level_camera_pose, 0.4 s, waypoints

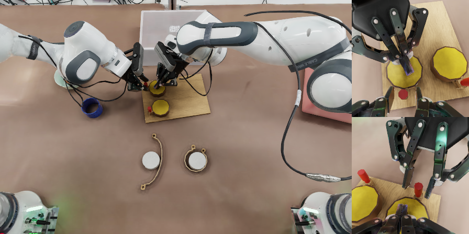R -81 817 470, -60 71 -36, -49 2 87, 0. L -133 804 469, 49 87 0, 0 0 -100, 33. Camera 867, 0 93 37, 100 0 0
R480704368440571464451502587000 L467701367549587500500500400033

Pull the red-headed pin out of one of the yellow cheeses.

R477706369439571465450500587000 L467701368549587500500500400034
